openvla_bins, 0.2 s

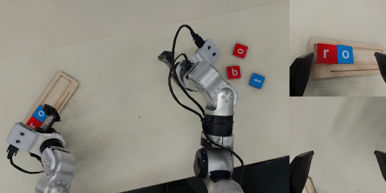R 69 -66 997, -29 -17 94, 64 70 33, 82. L -256 59 982, -46 -51 72, 54 -81 -23, 82. Camera 1013, 0 -24 -97

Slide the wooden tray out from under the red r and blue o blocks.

122 125 129 112 127 132 255 132 123 126 125 156 126 255
